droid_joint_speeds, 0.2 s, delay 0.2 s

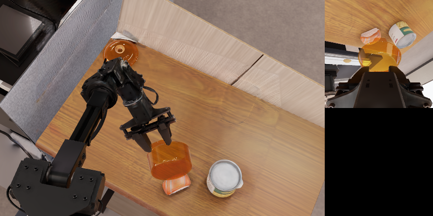R joints 18 9 16 -32 93 -12, 266 1 144, -24 -63 -74, 64 -68 37, 30. Camera 30 -145 870, 37 21 -90, 49 -87 0

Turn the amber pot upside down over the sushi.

[-0.04, 0.30, -0.04, -0.18, 0.26, -0.41, 1.00]
